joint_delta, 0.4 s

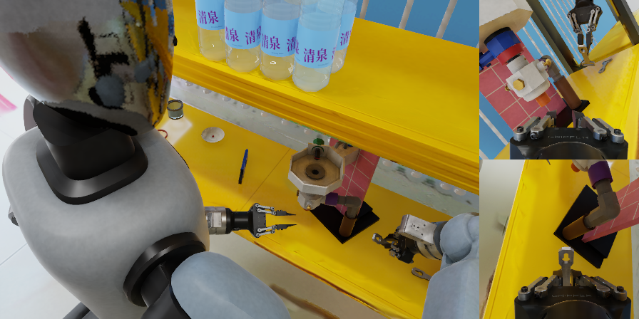R joints -17 42 -13 87 -12 11 -68, 537 -178 110, 20 49 -85, 79 42 44, 14. L joints 79 -65 -3 -104 24 -8 -8, 416 29 78, 85 -50 -13, -48 -67 -57, 24. Camera -61 -361 924, 42 56 -71, 80 -60 0

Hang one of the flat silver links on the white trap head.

R323463590527728485617486 L500500500500500500500501
